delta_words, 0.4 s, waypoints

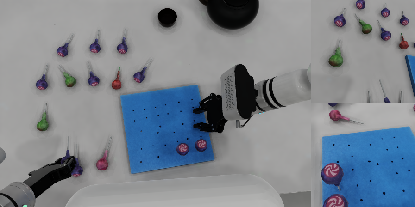R 103 750 222, -59 81 1, 1 -1 100, 31. L -188 687 107, 28 80 53, 91 -39 11, 23. Camera 774, 0 94 33, 100 0 0

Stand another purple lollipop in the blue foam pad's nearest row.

R right 2 down 3 near 2 tipaway 0 close 1 L right 68 up 28 away 7 tipnear 21 ccw 19 tipright 24 close 11
